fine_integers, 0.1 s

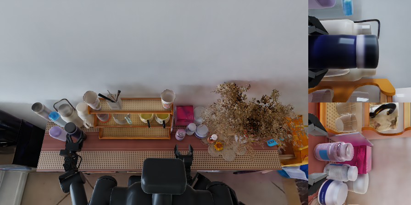R 298 -138 91, 96 4 -26, 4 -100 0, 75. L 347 540 132, 100 2 3, 2 -100 -3, 66. Camera 63 24 1302, 40 3 -92, 5 -100 -1
29834,-13755,9086,-24764,-549,-18935,7529,34715,53952,13225,-21685,58,-22286,6561

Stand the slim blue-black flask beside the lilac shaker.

29825,-13754,9060,-24762,-550,-18948,7562,35033,54182,12983,-21444,-217,-22604,2389
